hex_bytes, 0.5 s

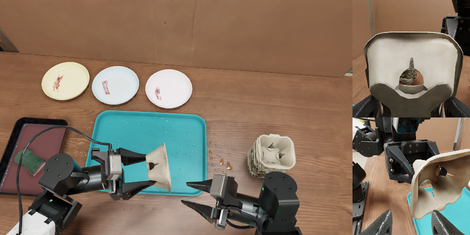R 39 565 116, -94 17 29, 29 1 96, 37. L -52 581 172, 99 1 17, 17 -4 -99, 59. Camera 847, 2 88 47, 100 -2 0

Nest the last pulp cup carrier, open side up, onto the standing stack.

80F7F27FA7F68077DD9898017FD7FE802805809CEB
